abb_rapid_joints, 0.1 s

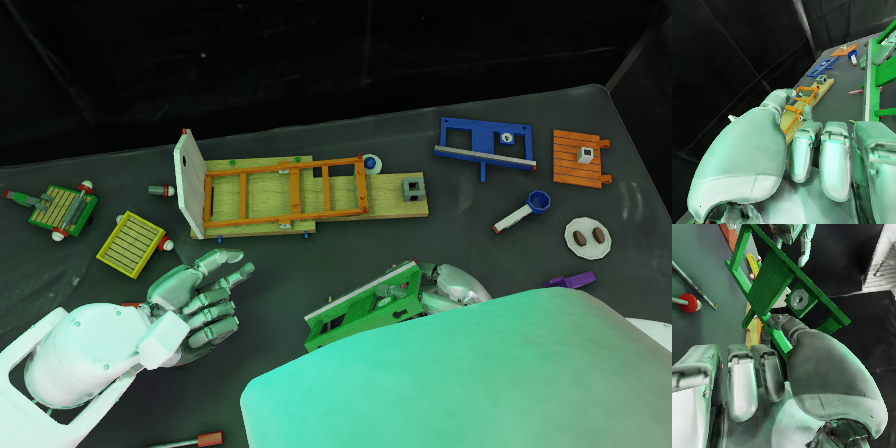R joints 50 -60 -3 119 -13 -44 6, 362 -39 125, 31 94 -13, -55 29 79, 4, tips -40 -88 193, -40 -99 192, -25 -78 97, -5 -81 91, 14 -86 82. L joints 33 -71 34 113 34 -20 -26, 406 139 179, 47 -88 8, -19 -19 -96, 23, tips -46 78 195, -45 111 195, -27 76 99, -5 78 94, 13 84 84. Camera 159 60 799, 41 -7 -91, -17 -98 0
T_ROB_R: MoveAbsJ [50.3,-59.6,-3.2,119.2,-12.6,-43.7,5.8], vmax, fine, tool0;
T_ROB_R: g_MoveTo 4.4;
T_ROB_R: Set_thumb [-40.0,-87.7,193.0];
T_ROB_R: Set_index [-39.8,-98.6,192.5];
T_ROB_R: Set_middle [-25.2,-78.0,96.9];
T_ROB_R: Set_ring [-4.7,-80.9,91.5];
T_ROB_R: Set_little [13.6,-86.3,81.7];
T_ROB_L: MoveAbsJ [33.4,-70.8,34.0,112.7,34.4,-20.4,-26.2], vmax, fine, tool0;
T_ROB_L: g_MoveTo 23.3;
T_ROB_L: Set_thumb [-45.6,78.3,194.5];
T_ROB_L: Set_index [-45.3,110.6,195.0];
T_ROB_L: Set_middle [-26.5,76.1,98.5];
T_ROB_L: Set_ring [-5.5,78.4,94.0];
T_ROB_L: Set_little [12.8,84.3,83.9];

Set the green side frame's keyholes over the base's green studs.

T_ROB_R: MoveAbsJ [51.7,-57.8,-5.5,117.2,-19.9,-43.9,8.3], vmax, fine, tool0;
T_ROB_R: g_MoveTo 0.0;
T_ROB_R: Set_thumb [-40.2,-87.2,193.3];
T_ROB_L: g_MoveTo 23.0;
T_ROB_L: Set_little [12.8,84.3,83.8];
